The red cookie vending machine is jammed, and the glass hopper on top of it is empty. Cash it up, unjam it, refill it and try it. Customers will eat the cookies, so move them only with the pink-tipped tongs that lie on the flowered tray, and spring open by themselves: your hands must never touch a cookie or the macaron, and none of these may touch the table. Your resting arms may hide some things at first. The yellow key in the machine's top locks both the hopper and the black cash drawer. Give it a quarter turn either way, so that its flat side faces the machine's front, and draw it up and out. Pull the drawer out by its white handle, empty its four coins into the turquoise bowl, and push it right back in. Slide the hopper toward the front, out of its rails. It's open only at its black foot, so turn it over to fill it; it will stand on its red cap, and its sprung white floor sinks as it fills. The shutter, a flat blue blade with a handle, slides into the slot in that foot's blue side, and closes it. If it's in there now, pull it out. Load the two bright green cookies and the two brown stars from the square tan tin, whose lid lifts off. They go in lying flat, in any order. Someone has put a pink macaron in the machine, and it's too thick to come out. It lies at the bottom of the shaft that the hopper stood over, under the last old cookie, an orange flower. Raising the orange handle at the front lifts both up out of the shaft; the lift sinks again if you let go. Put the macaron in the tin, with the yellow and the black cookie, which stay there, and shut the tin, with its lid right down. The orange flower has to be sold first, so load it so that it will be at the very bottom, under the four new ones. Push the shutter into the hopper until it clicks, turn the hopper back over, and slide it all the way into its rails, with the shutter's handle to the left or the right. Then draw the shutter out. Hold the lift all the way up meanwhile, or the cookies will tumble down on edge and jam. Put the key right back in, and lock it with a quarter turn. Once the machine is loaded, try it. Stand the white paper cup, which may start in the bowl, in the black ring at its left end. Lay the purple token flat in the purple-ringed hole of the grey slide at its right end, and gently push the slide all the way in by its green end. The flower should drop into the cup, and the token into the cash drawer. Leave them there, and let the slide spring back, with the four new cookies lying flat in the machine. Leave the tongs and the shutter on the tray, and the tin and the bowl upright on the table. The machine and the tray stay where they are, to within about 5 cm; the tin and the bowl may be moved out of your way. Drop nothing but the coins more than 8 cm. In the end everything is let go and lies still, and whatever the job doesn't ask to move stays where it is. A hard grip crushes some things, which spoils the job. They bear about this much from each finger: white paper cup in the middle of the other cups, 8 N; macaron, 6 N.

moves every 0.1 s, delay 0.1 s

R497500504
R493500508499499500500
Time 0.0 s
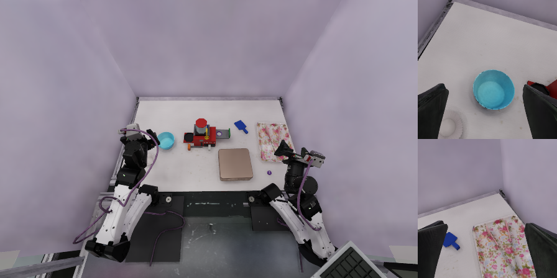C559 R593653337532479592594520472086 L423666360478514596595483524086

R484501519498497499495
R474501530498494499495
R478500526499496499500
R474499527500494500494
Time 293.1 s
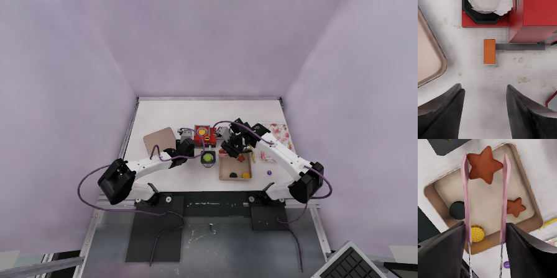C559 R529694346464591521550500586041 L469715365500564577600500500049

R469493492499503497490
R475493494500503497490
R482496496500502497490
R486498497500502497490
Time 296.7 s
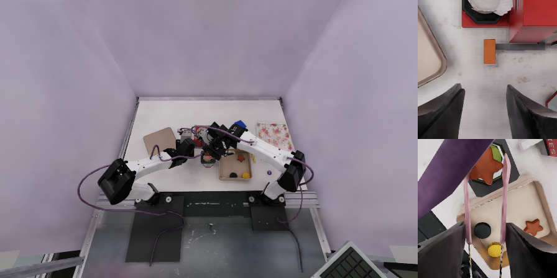C559 R511694344466592521550499586041 L469715365500564577600500500049

R499506501500500500514
R499506501500500500507
R500506501500500500506
R501505500
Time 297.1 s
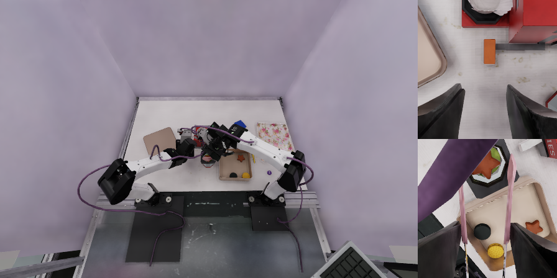C559 R511694344465591521550499586049 L469715365500564577600500500049

R501503500
hold
hold
hold
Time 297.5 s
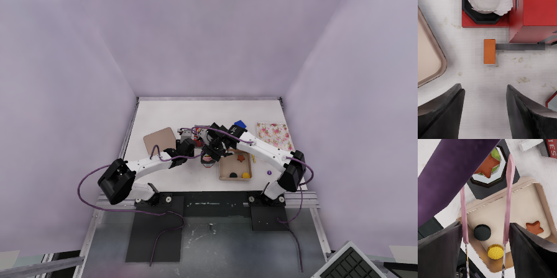C559 R511695344465591521550499586049 L469715365500564577600500500049

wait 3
R502495498499500499500
R503491497
R503483498
R502476498
R500474500
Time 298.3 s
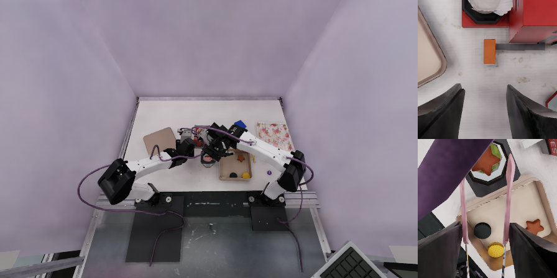C559 R511693344466592521550499586049 L469715365500564577600500500049

R500479500
R502488499
R503493498
R503495498
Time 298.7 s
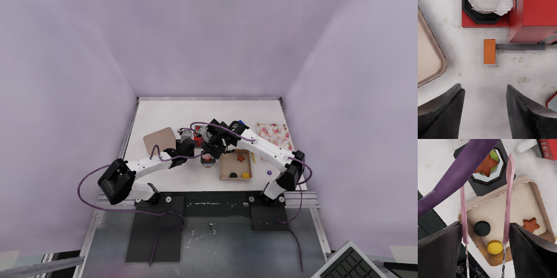C559 R511689344466591521550499586049 L469715365500564577600500500049

R502494498
R501494499
R501494500
R501494500
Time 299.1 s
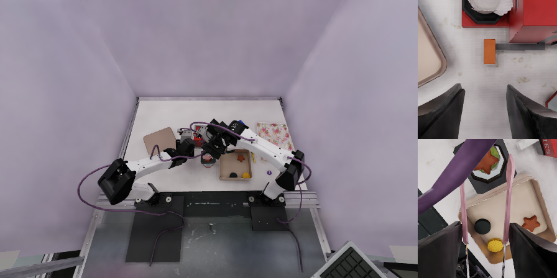C559 R511689344466592521550499586049 L469715365500564577600500500049

R501497499
hold
hold
hold
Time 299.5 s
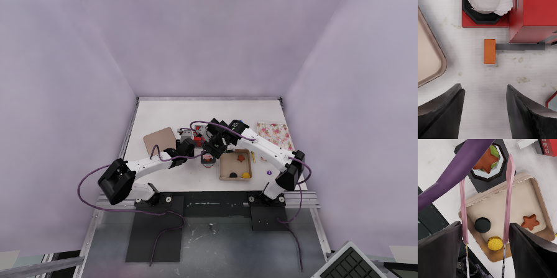C559 R511688344466592520550499586049 L469715365500564577600500500049

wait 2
R505498502501502502500
R511496503502504503500
R525500505502509503500
R537502506503513504500
R535500507503513504500
